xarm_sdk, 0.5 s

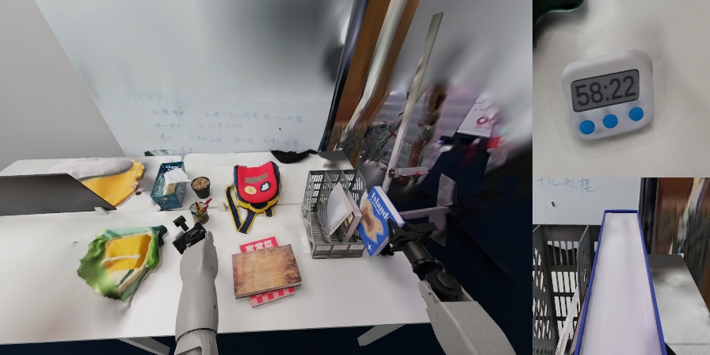R 561 -372 343, 100 9 -2, 9 -100 -1, 28. L 657 426 93, 49 56 -66, 76 -65 1, 88. Base. Camera 159 59 913, 74 0 -67, 0 -100 0
right.set_servo_cartesian([560.6, -371.5, 343.4, -160.4, -88.7, -14.7])
right.set_gripper_position(269)
left.set_servo_cartesian([656.7, 426.0, 93.2, 179.0, -48.3, 50.2])
left.set_gripper_position(834)
base.move(0.0, 0.0, 0.0)

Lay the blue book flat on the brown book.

right.set_servo_cartesian([501.9, -375.2, 345.2, -184.2, -88.7, 9.5])
right.set_gripper_position(0)
left.set_servo_cartesian([656.7, 426.1, 93.3, 178.9, -48.3, 50.3])
left.set_gripper_position(848)
